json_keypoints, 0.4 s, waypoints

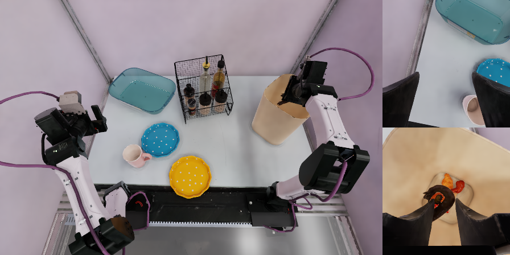R 401 -398 223, 70 -23 -68, -33 -94 -2, 33. L 255 408 274, 89 14 -43, 16 -99 0, 85. Camera -124 8 849, 51 3 -86, 1 -100 -3
{"right": {"points": [317.0, -370.0, 304.1, 409.8, -372.6, 223.5, 392.0, -423.0, 222.3]}, "left": {"points": [147.6, 391.5, 325.6, 262.7, 356.4, 273.8, 246.4, 460.3, 273.8]}}

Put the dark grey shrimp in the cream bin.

{"right": {"points": [329.6, -376.5, 272.7, 416.9, -394.5, 191.7, 410.4, -413.4, 191.4]}, "left": {"points": [147.6, 391.4, 325.5, 262.8, 356.1, 273.8, 246.3, 460.5, 273.8]}}
